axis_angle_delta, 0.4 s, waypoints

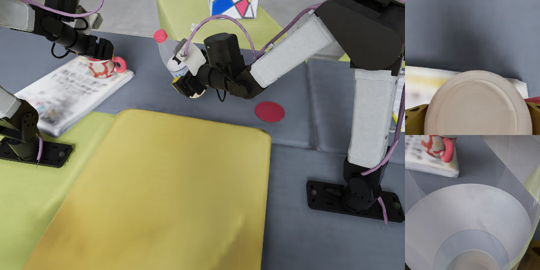R 268 45 121, 56 75 -35, 82 -43 39, 66. L 349 349 106, 70 -10 -70, -14 -99 0, 76. Camera -353 -117 558, 66 12 -74, 18 -98 0

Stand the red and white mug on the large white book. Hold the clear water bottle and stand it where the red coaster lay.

right position: 0.2 -0.2 0.7; rotation: 0.66 -0.67 -0.33 1.5; gripper: 2.5
left position: -0.4 0.0 -0.5; rotation: 0.40 0.80 -0.44 0.7; gripper: 3.6
